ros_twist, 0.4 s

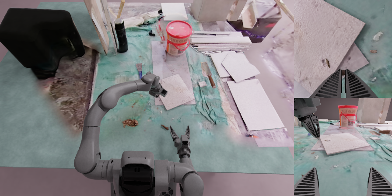R 342 -259 68, 93 1 -36, 2 -100 3, 119. L 611 -102 67, 24 -15 -96, -80 52 -28, 8. Camera -88 -44 1187, 52 2 -86, 3 -100 -1

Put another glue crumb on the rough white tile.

right_twist: {linear: {x: 0.000, y: 0.000, z: 0.000}, angular: {x: 0.00, y: 0.00, z: 0.00}}
right_gripper: {position: 0.118}
left_twist: {linear: {x: 0.007, y: -0.086, z: -0.020}, angular: {x: -0.04, y: -0.08, z: -0.06}}
left_gripper: {position: 0.005}
